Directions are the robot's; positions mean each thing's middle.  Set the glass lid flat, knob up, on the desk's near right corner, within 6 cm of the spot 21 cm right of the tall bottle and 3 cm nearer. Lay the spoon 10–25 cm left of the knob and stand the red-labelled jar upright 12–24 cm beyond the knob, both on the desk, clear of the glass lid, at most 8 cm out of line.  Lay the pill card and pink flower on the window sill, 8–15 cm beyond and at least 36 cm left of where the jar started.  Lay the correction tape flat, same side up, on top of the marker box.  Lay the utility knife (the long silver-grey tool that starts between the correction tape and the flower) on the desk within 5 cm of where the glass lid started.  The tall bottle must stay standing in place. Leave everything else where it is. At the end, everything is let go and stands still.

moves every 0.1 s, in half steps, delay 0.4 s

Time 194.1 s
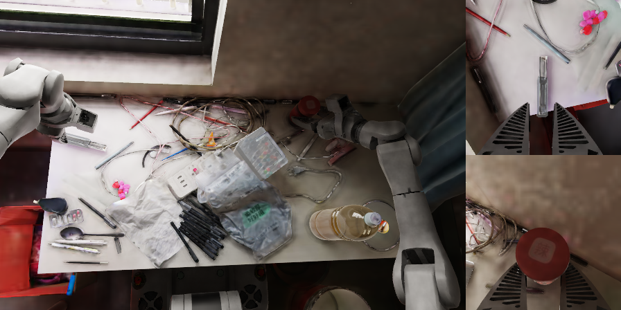C573 R592740351466580549583500556069e612663227 L414734323482598503479500402045e431602248

R502488500
R504462502
R504438504
R502426506
R500428504
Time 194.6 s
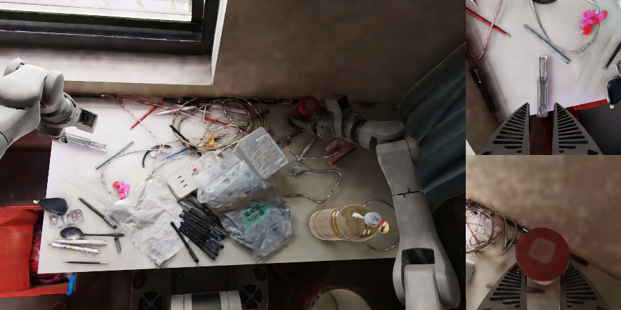C573 R592740351467580549583500556069e612663227 L414734323482598503479500402045e431602248

R500454504
R500478504
R498492502
R498492504
R498492504
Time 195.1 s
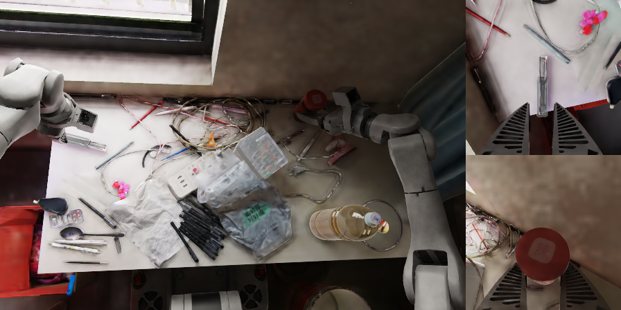C573 R592728351468581549583499556069e615659228 L414734323482598503479500402045e431602248

R498494504
R498494502
R498494502
R506474496502504502490
R514456491502508502490
R535460474502508498490
R546470460500508498490
R554478454498508496490
